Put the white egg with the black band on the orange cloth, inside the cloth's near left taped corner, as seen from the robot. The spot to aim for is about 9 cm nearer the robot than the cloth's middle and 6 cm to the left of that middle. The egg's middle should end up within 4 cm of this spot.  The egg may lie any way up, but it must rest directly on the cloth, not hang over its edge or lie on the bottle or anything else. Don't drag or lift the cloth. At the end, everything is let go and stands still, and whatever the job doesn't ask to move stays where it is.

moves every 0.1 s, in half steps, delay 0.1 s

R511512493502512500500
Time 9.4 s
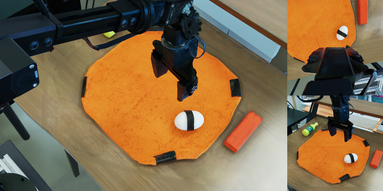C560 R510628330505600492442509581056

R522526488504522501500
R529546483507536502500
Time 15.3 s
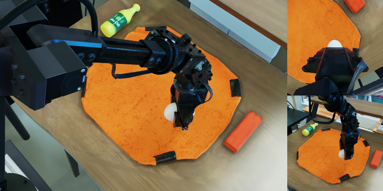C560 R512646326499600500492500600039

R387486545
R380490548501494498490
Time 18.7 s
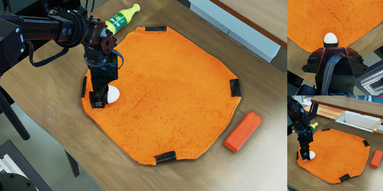C560 R477644337496600496491504600055

R505472511507500496500
R504488507
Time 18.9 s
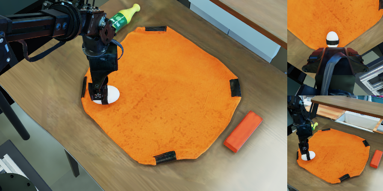C560 R477640338496600498491502600055

R503490505
R503490505
R503490505
R503492503
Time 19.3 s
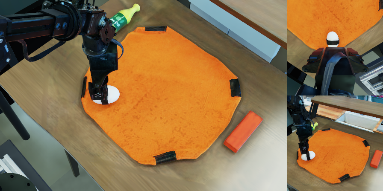C560 R478640338497600498491501600055

R503494503
hold
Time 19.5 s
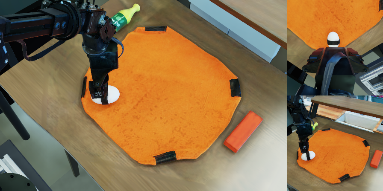C560 R478639338497600499491501600055

hold
hold
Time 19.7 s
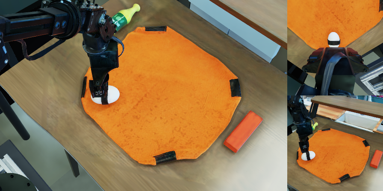C560 R478639338497600499491501600055

hold
hold
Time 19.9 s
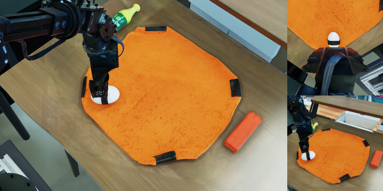C560 R478639338497600499491501600055

hold
hold
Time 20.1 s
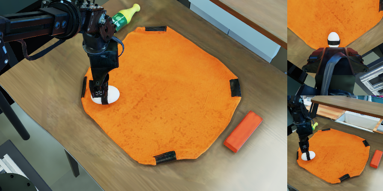C560 R478639338497600499491501600055

hold
hold
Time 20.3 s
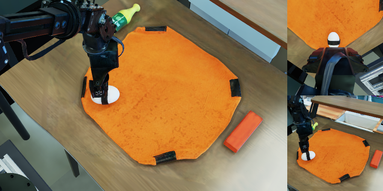C560 R478639338497600499491501600055

hold
hold
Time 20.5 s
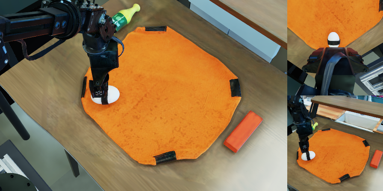C560 R478639338497600499491501600055

hold
hold
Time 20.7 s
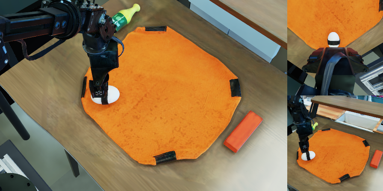C560 R478639338497600499491501600055

done
